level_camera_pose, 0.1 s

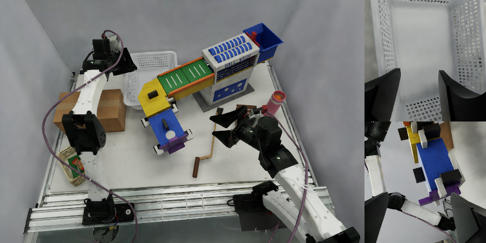R 115 680 385, -67 26 69, 19 96 -19, 83. L -251 725 716, 27 58 77, 94 -35 -6, 51. Camera 932, -1 86 51, 100 1 0
R529670346433526569519596481083 L437681429527558577594465494051

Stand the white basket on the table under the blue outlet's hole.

R529670346433526569519596481084 L428689433515561578596472504052
